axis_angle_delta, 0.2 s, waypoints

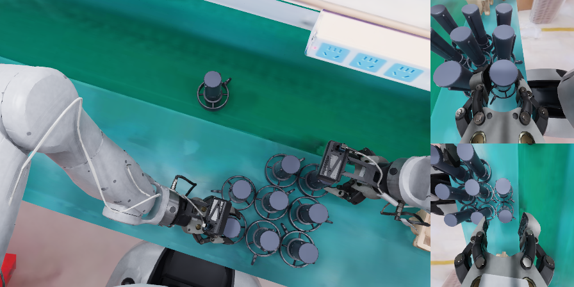R 393 -207 227, 4 50 -87, 100 -7 1, 68. L 223 -45 132, 2 -90 -43, -100 -2 0, 48. Camera 231 -3 942, 20 6 -98, 30 -95 0

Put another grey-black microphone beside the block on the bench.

right position: 0.0 0.0 0.0; rotation: -0.57 0.46 -0.68 0.1
left position: -0.2 0.0 -0.1; rotation: -0.56 0.11 -0.82 0.1; gripper: 6.9
